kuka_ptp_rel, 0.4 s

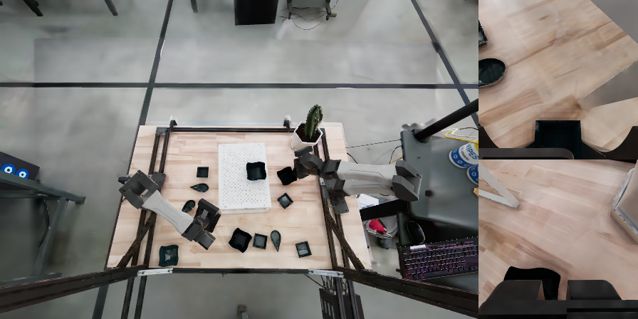R joints -38 60 20 -14 9 36, 104 -262 31, 40 45 -80, 48 -85 -23, 3. L joints -25 111 67 -51 -39 -99, -131 170 18, 55 -31 -78, -50 -87 0, 58. Camera -252 24 1051, 39 0 -92, 2 -100 0

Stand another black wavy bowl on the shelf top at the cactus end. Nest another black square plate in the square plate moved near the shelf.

R: PTP_REL {A1 0.14, A2 -5.53, A3 12.56, A4 -18.95, A5 0.44, A6 3.99}
R: GRIP(0.0)
L: PTP_REL {A1 -3.68, A2 -5.51, A3 7.20, A4 -16.24, A5 1.56, A6 -5.99}
L: GRIP(50.7)
